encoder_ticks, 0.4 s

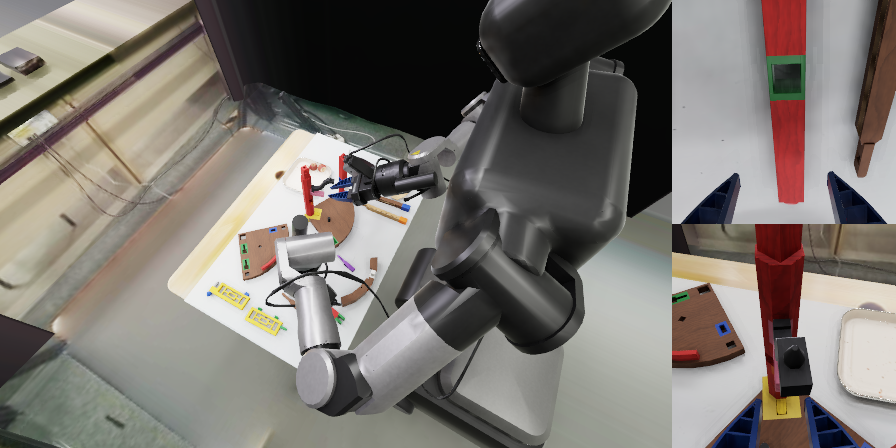R joints -19 -37 62 -125 27 67 -24, 374 -52 163, 82 22 -53, 27 -96 1, 25. L joints -29 49 -44 -105 42 75 -127, 347 203 54, 17 -4 -99, 21 98 -1, 52. Camera 104 436 910, 24 -45 -86, -88 -47 0
1837,1629,2757,627,2358,2812,1779,25,1722,2602,1547,858,2528,2904,608,52

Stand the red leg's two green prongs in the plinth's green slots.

1837,1629,2757,627,2358,2812,1779,25,1722,2602,1548,861,2528,2908,608,51
